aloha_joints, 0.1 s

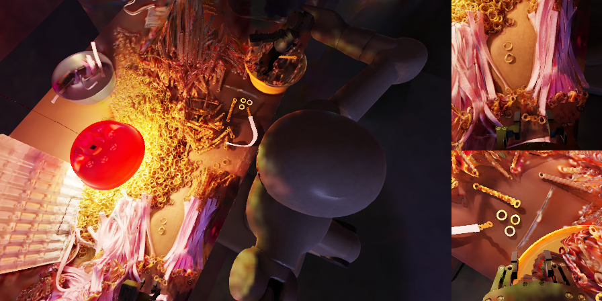R joints 65 115 -82 -95 48 23 59, 284 -536 188, 37 25 -89, 57 -82 1, 36. L joints -23 108 49 -94 -50 -12 -68, 277 417 183, 14 -56 -82, -97 -25 0, 35. Camera 123 155 1014, 15 -31 -94, -90 -44 0
[-0.400, 1.890, 0.857, -1.646, -0.874, -0.215, -1.187, 0.50, 1.137, 2.004, -1.430, -1.654, 0.840, 0.393, 1.023, 0.50]

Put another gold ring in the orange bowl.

[-0.400, 1.890, 0.857, -1.646, -0.874, -0.215, -1.187, 0.50, 1.133, 1.987, -1.400, -1.749, 0.829, 0.459, 0.998, 0.58]
